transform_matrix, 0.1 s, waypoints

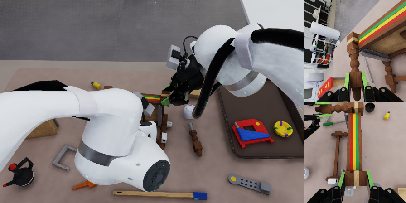R 506 -82 157, 5 64 -77, 100 -7 0, 45. L 432 116 155, 73 50 -46, -5 -63 -77, 25. Camera 12 -52 743, 63 2 -78, 3 -100 0
right matrix: 0.054 0.997 0.046 0.506 0.766 -0.071 0.639 -0.082 0.641 0.000 -0.767 0.157; gripper: 0.045
left matrix: 0.679 -0.055 0.733 0.432 -0.592 -0.632 0.501 0.116 0.435 -0.773 -0.461 0.155; gripper: 0.025

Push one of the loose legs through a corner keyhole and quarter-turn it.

right matrix: 0.052 0.997 0.049 0.506 0.765 -0.072 0.640 -0.083 0.642 0.004 -0.767 0.157; gripper: 0.005
left matrix: 0.693 -0.069 0.718 0.430 -0.391 -0.872 0.293 0.119 0.606 -0.484 -0.631 0.154; gripper: 0.000
